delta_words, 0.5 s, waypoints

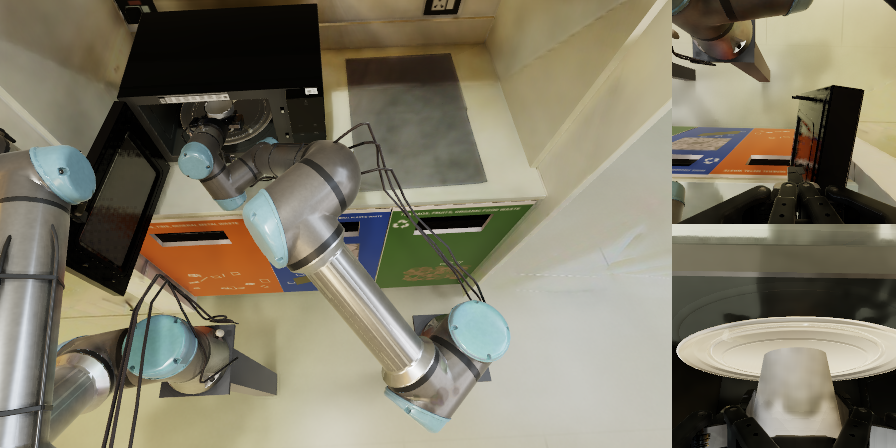R -351 795 789, -5 42 91, -100 0 -6, 76. L -529 632 356, 0 100 8, -100 0 -7, 0. Camera 921, -1 88 47, 100 2 0

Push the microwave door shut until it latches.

R right 2 up 4 near 8 tipaway 0 close 40 L down 1 away 1 tipaway 0 close 1
